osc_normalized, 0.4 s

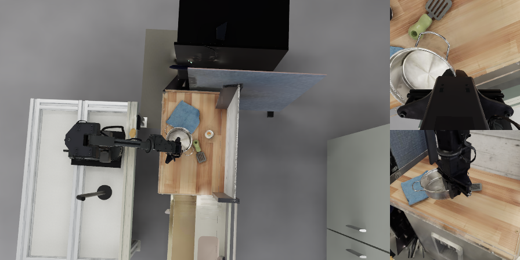R 240 3 71, 1 0 -100, -38 -92 -1, 5. Camera 323 -82 1464, -1 12 -99, 100 7 0

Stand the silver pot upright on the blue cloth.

[0.065, 0.290, -0.005, 0.000, -0.019, 0.110, 1.00]
